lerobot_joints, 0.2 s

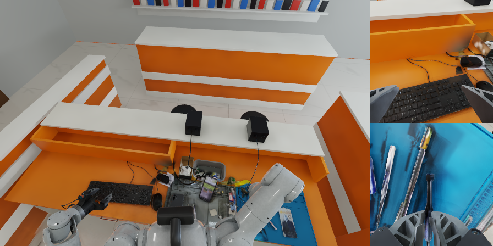R joints -129 51 59 -120 -71 -14 -8, 198 -424 31, -10 -4 -99, -38 92 0, 10. L joints 140 -61 -166 -128 -29 45 -69, 255 408 252, 75 -31 -58, -38 -93 1, 79. Camera -102 -41 1229, 65 0 -76, -2 -100 -2
{"right_j1.pos": -129.2, "right_j2.pos": 50.9, "right_j3.pos": 59.2, "right_j4.pos": -119.5, "right_j5.pos": -71.3, "right_j6.pos": -13.9, "right_j7.pos": -7.8, "right_grip.pos": 12, "left_j1.pos": 139.8, "left_j2.pos": -61.0, "left_j3.pos": -166.5, "left_j4.pos": -128.1, "left_j5.pos": -29.4, "left_j6.pos": 45.0, "left_j7.pos": -69.0, "left_grip.pos": 100}

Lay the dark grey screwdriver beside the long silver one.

{"right_j1.pos": -129.0, "right_j2.pos": 50.6, "right_j3.pos": 58.5, "right_j4.pos": -119.8, "right_j5.pos": -71.7, "right_j6.pos": -13.3, "right_j7.pos": -7.7, "right_grip.pos": 0, "left_j1.pos": 139.8, "left_j2.pos": -61.0, "left_j3.pos": -166.5, "left_j4.pos": -128.1, "left_j5.pos": -29.4, "left_j6.pos": 45.0, "left_j7.pos": -69.0, "left_grip.pos": 100}
